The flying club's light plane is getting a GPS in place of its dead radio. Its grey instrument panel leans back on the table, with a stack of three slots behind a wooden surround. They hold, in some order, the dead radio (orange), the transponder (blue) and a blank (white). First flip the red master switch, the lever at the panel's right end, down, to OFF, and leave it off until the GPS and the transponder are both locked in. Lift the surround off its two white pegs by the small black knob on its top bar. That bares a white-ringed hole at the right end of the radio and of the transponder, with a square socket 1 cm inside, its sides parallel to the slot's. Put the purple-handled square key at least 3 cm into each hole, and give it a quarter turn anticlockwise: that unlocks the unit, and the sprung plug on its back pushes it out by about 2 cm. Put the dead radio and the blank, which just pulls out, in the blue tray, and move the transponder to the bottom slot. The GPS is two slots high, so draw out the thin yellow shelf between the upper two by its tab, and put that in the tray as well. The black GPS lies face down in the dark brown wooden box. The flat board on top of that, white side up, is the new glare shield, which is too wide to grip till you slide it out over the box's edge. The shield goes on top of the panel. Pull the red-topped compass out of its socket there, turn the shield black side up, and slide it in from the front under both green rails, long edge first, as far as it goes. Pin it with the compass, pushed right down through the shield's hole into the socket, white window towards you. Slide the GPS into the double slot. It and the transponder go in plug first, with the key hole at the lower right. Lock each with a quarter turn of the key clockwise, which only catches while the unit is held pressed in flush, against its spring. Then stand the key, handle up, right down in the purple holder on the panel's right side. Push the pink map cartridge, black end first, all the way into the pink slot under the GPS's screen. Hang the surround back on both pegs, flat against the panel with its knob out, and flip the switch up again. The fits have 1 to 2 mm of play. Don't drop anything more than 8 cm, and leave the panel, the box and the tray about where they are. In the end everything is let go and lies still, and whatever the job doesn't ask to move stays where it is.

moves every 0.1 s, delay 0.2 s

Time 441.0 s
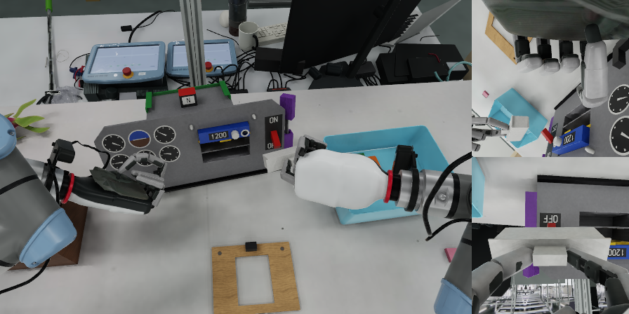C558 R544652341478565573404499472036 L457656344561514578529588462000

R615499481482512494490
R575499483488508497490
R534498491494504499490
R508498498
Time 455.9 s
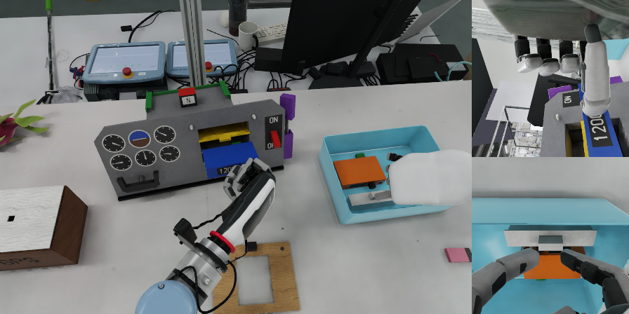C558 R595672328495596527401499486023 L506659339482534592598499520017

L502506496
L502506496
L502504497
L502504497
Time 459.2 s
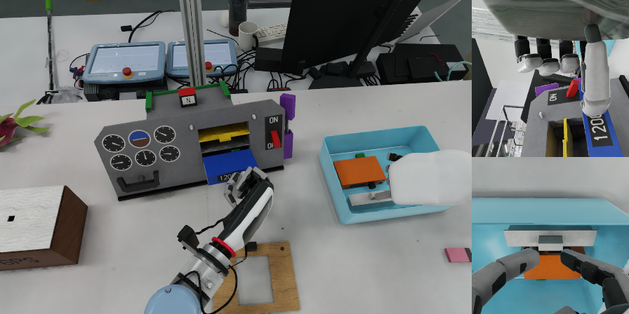C558 R595672328495596527401499486023 L506668340481533593598500520017

L496504516
L497503512
L497503511
L497503511
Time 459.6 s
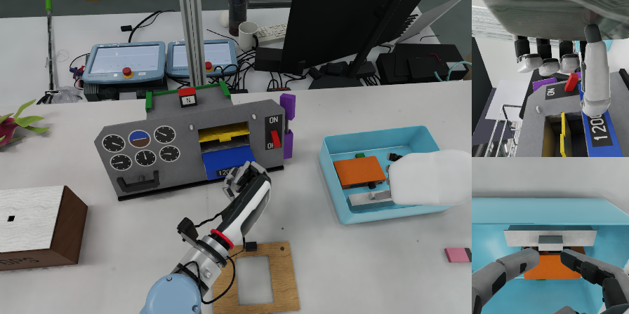C558 R595672328495596527401499486023 L505670345481533593598499520017

L497504514
L498502510
L498502509
L498502508
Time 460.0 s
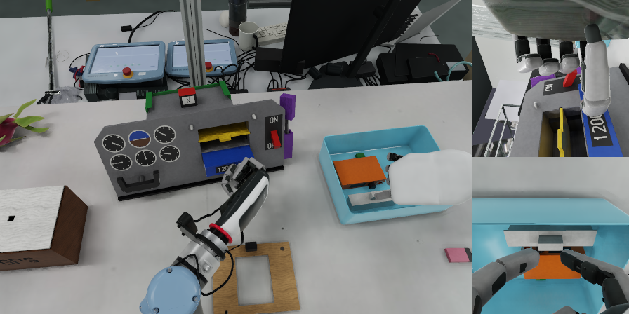C558 R595672328495596527401499486023 L504671348481533593598499520017

L497502510
L497502509
L498502508
L498502508
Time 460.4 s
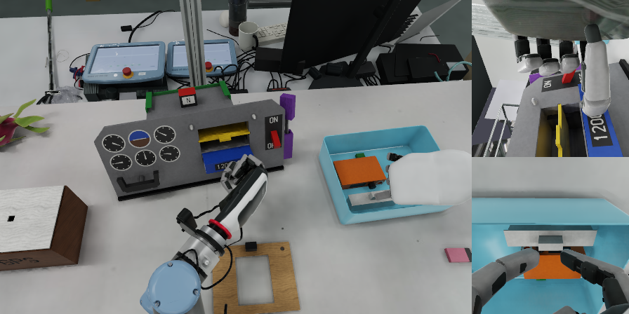C558 R595672328495596527401499486023 L504672351481533593598499520017

L498501507
L498501506
L498501506
L498501506
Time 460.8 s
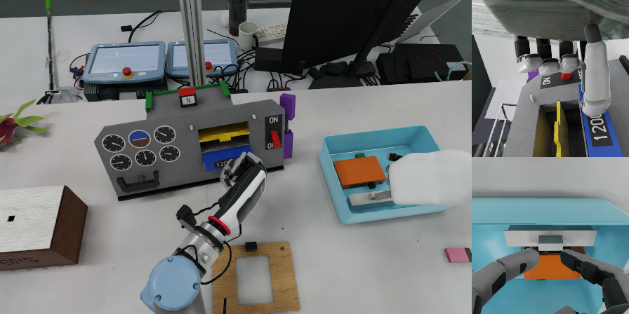C558 R595672328495596527401499486023 L503673353481533593598499520017

L498501505
L498501505
L498501505
L498501505
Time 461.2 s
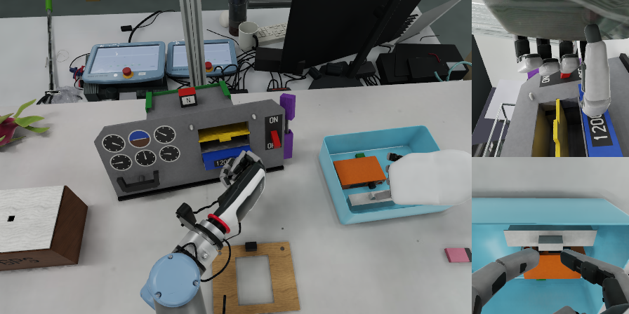C558 R595672328495596527401499486023 L503673354481533593598499520017

L498500505
L498501505
L498501505
L498501505
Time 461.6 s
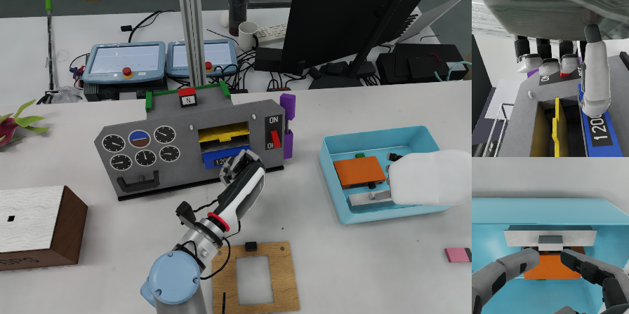C558 R595672328495596527401499486023 L503674355481533593598499520017

L498501505
L498501505
L498501505
L499500504
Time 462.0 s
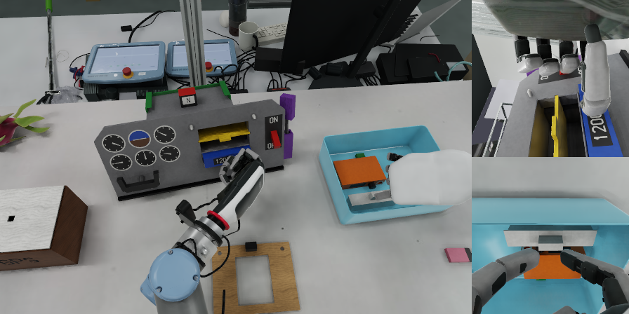C558 R595672328495596527401499486023 L502674356481533593598499520017

L499500503501500500525
L499500502501500500525
L499499502500500500518
L497502501500500500506
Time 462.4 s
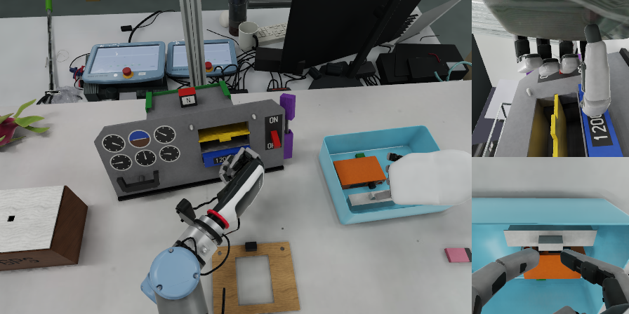C558 R595672328495596527401499486023 L503674357481532593598499520021

L497501501500500500505
L500499501501500500505
hold
hold
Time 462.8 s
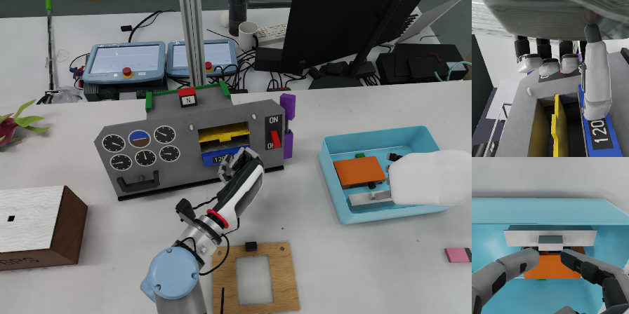C558 R595672328495596527401499486023 L502674357481532593598499520027

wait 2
L499497497499501500500
L495492487495504499500
L490485474491506499500
L484482465489508499500
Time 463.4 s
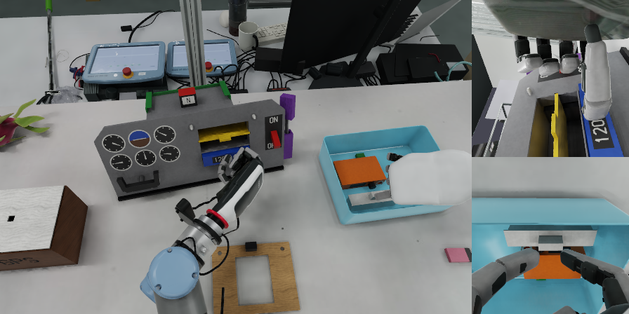C558 R595672328495596527401499486023 L502674356482533593598499519027

L483482464489507500500
L485488473492506500500
L492494486496503500500
L497500496
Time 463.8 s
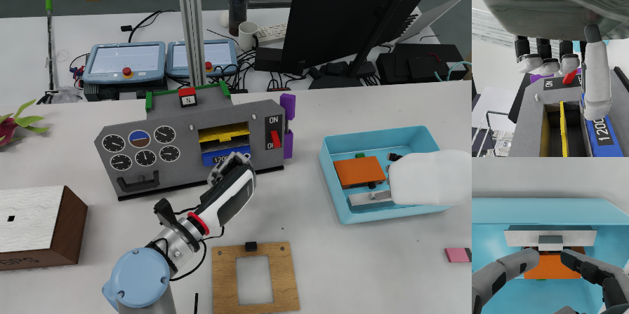C558 R595672328495596527401499486023 L497668345490544589599500511027

hold
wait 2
L490499496498499500500
L464496489493497499500
L432490479487493498500
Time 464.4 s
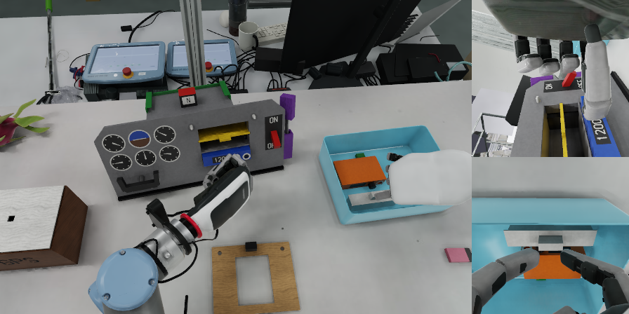C558 R595672328495596527401499486023 L496667343491546588600500509027

L411484472484491497500
L412482469485491497500
L435485476490493498500
L468493488495497499500
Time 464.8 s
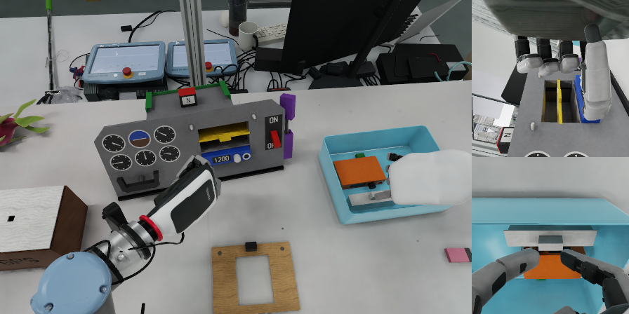C558 R595672328495596527401499486023 L472663335486559579598500518027

L492498497
hold
hold
hold
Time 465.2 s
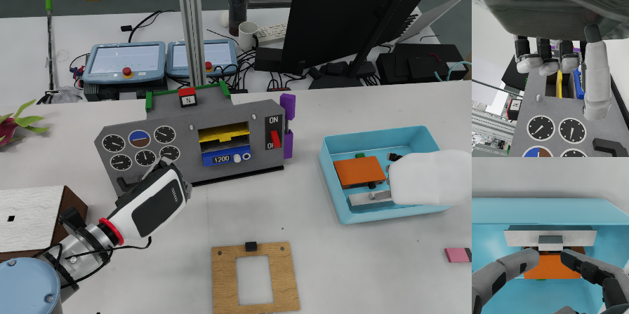C558 R595672328495596527401499486023 L460660331484564575598500522027

R499500501
R496500504502499499500
R491499508504497497500
R486497512507495494500
R480493514509492493500
R475491515511491492500
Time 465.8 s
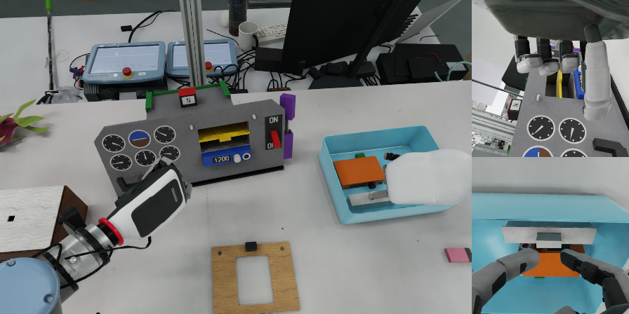C558 R594672330496596529401501484023 L460660331484564575598500522027

R471489516512489491500
R467485515513488490500
R465482514514486489500
R463479510514485489500
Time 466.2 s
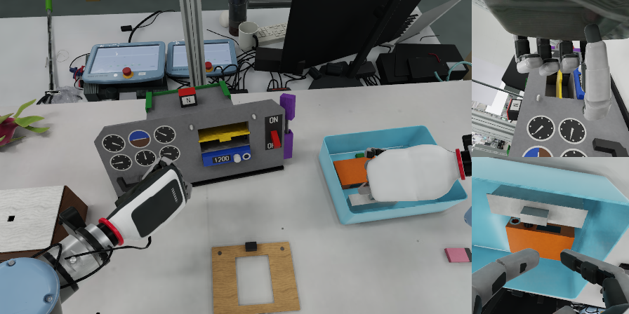C558 R585669335502591542405515474023 L460660331484564575598500522027

R461476508514484489500
R460473504514483489500
R460472500513483489500
R460471496512483490500
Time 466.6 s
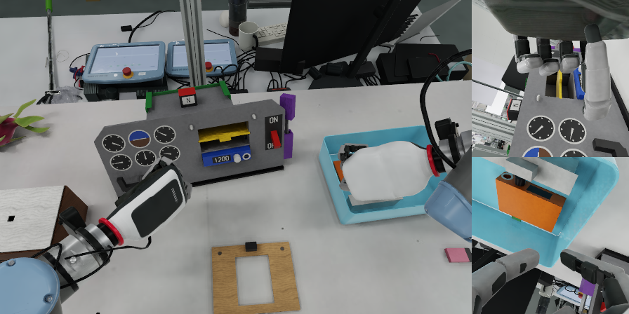C558 R572662339505582558414533461023 L460660331484564575598500522027

R462471494511483491500
R464471492510483491500
R468474490509485492500
R471476490508487493500
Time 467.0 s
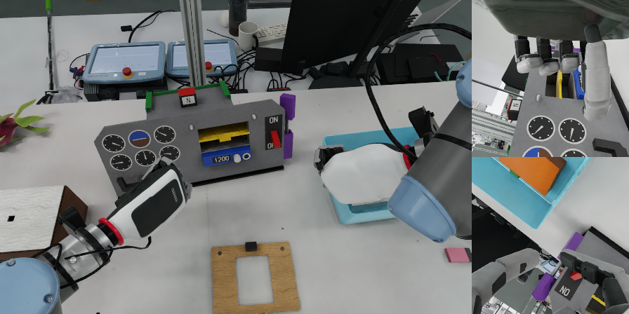C558 R559652337501572570429550450023 L460660331484564575598500522027

R477480490506489495500
R483484493504491496500
R489490495502494498500
R495496498501497499500
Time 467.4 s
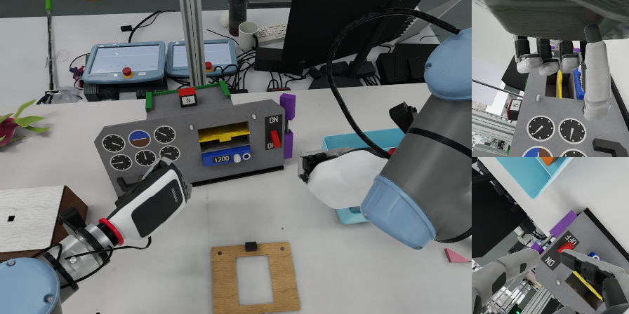C558 R549644334495565576442560445023 L460660331484564575598500522027

R498499499
hold
hold
hold
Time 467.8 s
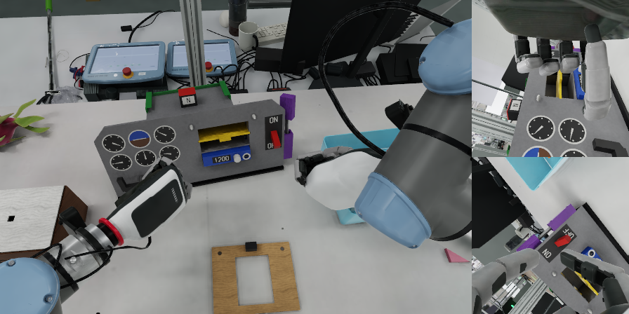C558 R547642333493564576445561444023 L460660331484564575598500521027

R497501502501499500500
R492505509502497498500
R483509520504494496500
R473513529506491493500
R465516535508487492500
R458518537509484490500
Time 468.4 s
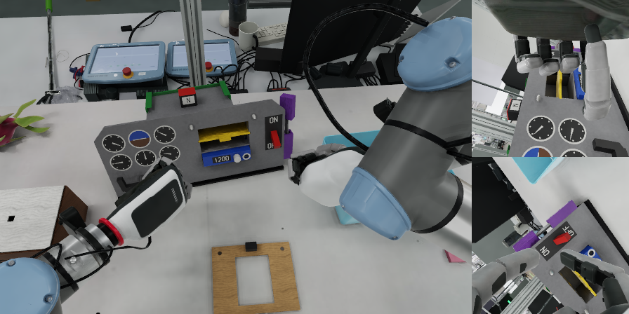C558 R545644336492563577448564443023 L460660331484564575598500521027

R453519538509482489500
R448519535509480488500
R447519530508479488500
R446517524507478489500
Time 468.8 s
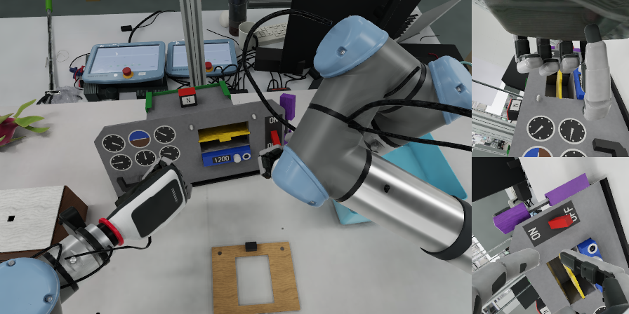C558 R528651350483555582470576443023 L460660331484564575598500521027

R449515518506479489500
R451513512505480490500
R457511507504481490500
R464508503502484492500
